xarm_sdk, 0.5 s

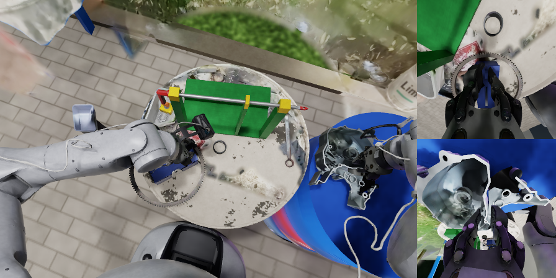R 474 -396 94, -4 6 -100, -99 -14 3, 21. L 382 100 73, 25 -27 -93, -71 -71 1, 6. Camera 233 -4 805, 27 8 -96, 28 -96 0
right.set_servo_cartesian([473.5, -396.1, 94.3, 178.0, 3.9, -82.4])
right.set_gripper_position(145)
left.set_servo_cartesian([381.9, 100.3, 72.6, 179.3, -21.5, -44.9])
left.set_gripper_position(43)

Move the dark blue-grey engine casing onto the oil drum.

right.set_servo_cartesian([472.2, -395.7, 79.7, 178.0, 4.0, -82.4])
right.set_gripper_position(139)
left.set_servo_cartesian([386.1, 96.5, 60.7, 179.8, -16.3, -45.1])
left.set_gripper_position(0)
